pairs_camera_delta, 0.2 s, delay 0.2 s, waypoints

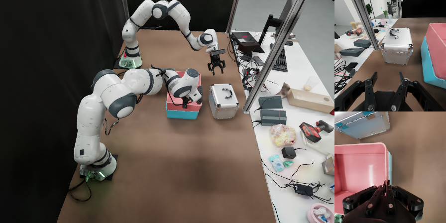R 116 -40 1321, -6 48 87, -8 87 -49, 4. L 415 -308 1555, 21 98 4, -97 21 -10, 70. Camera 1180, 0 -62 -78

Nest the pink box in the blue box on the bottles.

R: position x=-7 y=+8 z=+18 rotation rx=-2.6 ry=+2.0 rz=-1.9 grip=-4 | L: position x=+0 y=+0 z=+1 rotation rx=-0.1 ry=+0.0 rz=-0.3
